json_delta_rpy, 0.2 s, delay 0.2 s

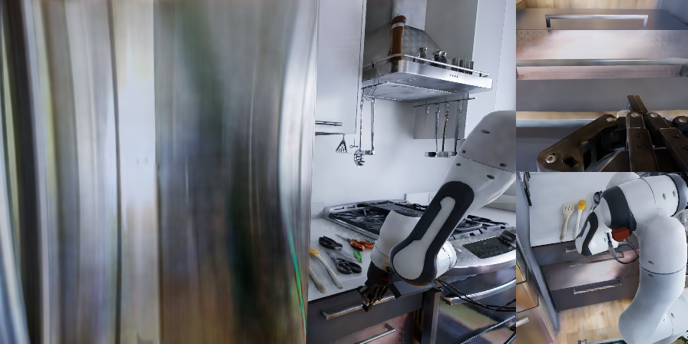R 540 140 -73, 27 8 -96, -8 100 6, 0. Camera -43 724 427, 94 -33 -10, -33 -94 2

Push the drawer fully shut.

{"arm": {"position": {"x": 5.4, "y": 0.5, "z": 0.0}}}
